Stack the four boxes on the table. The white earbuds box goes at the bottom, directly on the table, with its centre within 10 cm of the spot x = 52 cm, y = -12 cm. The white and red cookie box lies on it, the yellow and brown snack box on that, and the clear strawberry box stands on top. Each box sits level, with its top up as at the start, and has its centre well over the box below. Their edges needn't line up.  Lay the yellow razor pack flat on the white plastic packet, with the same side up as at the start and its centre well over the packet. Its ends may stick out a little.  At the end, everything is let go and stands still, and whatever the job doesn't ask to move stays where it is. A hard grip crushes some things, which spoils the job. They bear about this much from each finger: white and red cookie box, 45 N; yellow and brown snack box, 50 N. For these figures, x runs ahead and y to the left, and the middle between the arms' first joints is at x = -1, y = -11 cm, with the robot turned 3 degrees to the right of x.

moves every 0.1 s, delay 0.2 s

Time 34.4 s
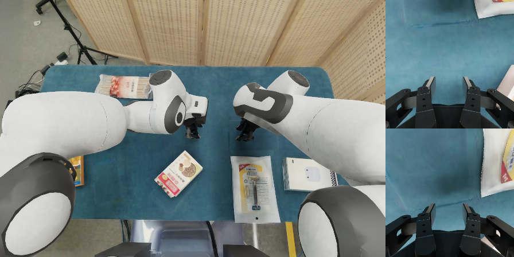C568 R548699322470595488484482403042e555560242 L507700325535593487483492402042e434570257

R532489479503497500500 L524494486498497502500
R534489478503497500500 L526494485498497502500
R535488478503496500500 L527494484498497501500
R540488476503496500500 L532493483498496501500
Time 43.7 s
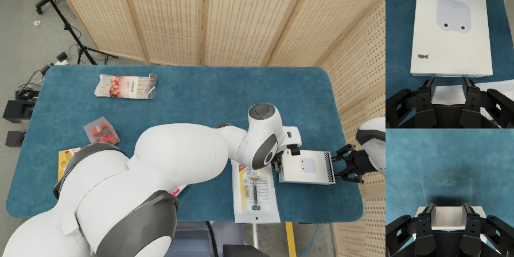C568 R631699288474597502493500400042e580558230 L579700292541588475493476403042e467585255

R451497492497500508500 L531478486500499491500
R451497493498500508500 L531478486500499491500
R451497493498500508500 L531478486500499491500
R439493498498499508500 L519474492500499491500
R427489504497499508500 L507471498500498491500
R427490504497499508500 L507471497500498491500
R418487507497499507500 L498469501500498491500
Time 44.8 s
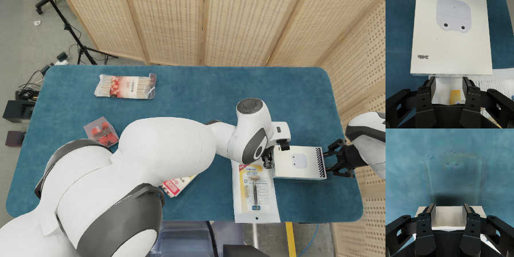C568 R621697293473596501494500400042e576557230 L569698296541588476493476403042e461581256

R421492503497499506500 L500471498499498491500
R417493504497499506500 L497473500500498491500
R425495500497499505500 L505474496500498491500
R421495502498499505500 L501474498500498492500
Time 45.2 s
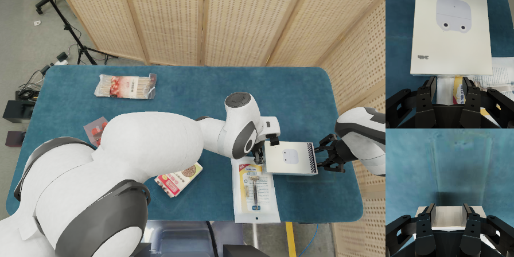C568 R612694297473596501495499400042e573555229 L560696300541588476494476403042e456578256

R431496497498499505500 L510475494500499492500
R426496500498499505500 L505475497500499492500
R420496503498499505500 L500475500500499491500
R427497500498499505500 L506476498500499491500
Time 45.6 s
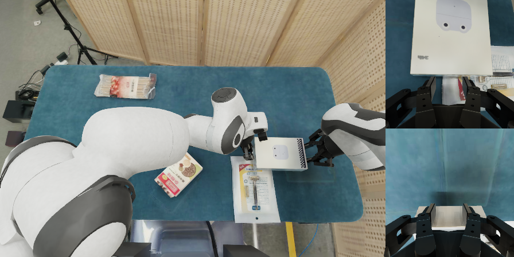C568 R604694301473596500496499400042e570554229 L552696304541588476495476403042e451575256

R422497503498499505500 L501476500500498492500
R431497498498499505500 L511476496500499492500
R427498500498499505500 L506477498500499492500
R421498502498499505500 L501477501500499492500
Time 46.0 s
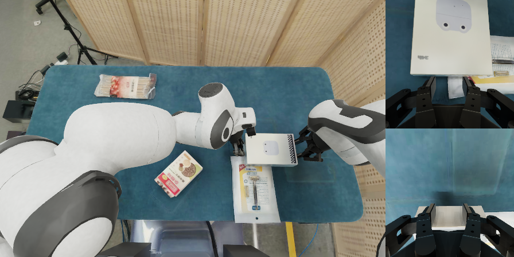C568 R595693306474596500497499400042e567554229 L543695308542588476496475403042e447574256

R428498499498500505500 L507478498500499492500
R423498502498499505500 L502478501500499492500
R433498497498499505500 L512478497500499492500
R428498500499499505500 L507479499500499491500
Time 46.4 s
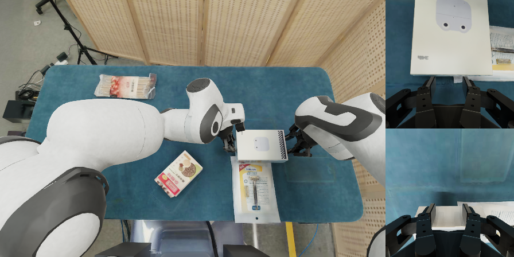C568 R586693310474596499498499400042e565554230 L534695311542588476496475403042e443572256

R423499504499499505500 L502479502500498491500
R429499501499499505500 L509479500500499492500
R424499504499499505500 L503480502500498492500
R434500500499499505500 L513480498500498492500
